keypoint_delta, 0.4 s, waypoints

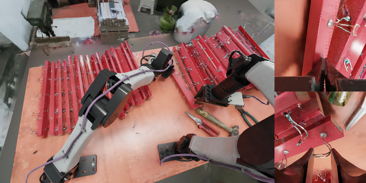R 322 475 185, 1 100 -6, -27 -6 -96, 24. L 240 517 386, 59 56 59, 38 -83 40, 0. Camera 553, 5 90 42, 100 -6 0

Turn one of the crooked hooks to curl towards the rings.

R500499500474500482529501517 L496520495493516493491514491
